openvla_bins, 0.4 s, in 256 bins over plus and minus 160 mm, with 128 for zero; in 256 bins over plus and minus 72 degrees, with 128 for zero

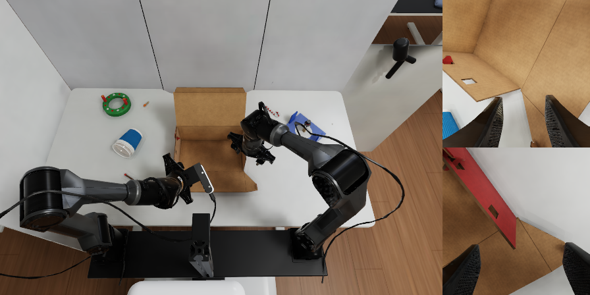R 95 30 901, 1 42 91, 83 50 -25, 69. L -125 85 876, 6 -12 99, 43 90 8, 34. Camera 933, 1 -48 -88

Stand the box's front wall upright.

127 127 128 128 128 127 178 135 162 151 132 128 155 90
